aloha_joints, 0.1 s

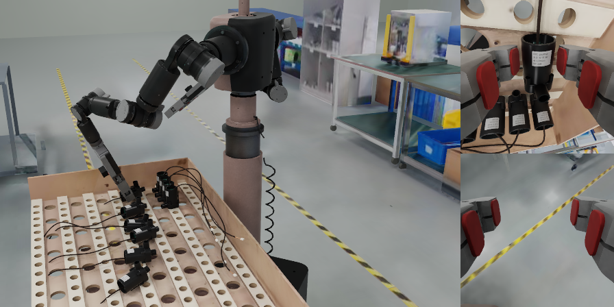R joints -103 88 -120 132 -26 -74 -158, 536 -405 193, 76 1 -65, 2 -100 1, 106. L joints -124 -85 123 -58 -48 82 -72, 395 238 35, -13 -43 -89, 77 -62 18, 60. Torso joints 78. Base. Camera -719 1821 896, 37 -86 -34, -92 -39 0
[-2.159, -1.479, 2.147, -1.007, -0.842, 1.436, -1.259, 0.56, -1.803, 1.531, -2.101, 2.296, -0.456, -1.291, -2.755, 1.00, 0.078, 0.000, 0.000, 0.000]

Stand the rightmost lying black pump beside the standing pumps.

[-2.160, -1.483, 2.148, -0.995, -0.841, 1.429, -1.255, 0.57, -1.803, 1.531, -2.101, 2.296, -0.456, -1.290, -2.755, 1.00, 0.078, 0.000, 0.000, 0.000]
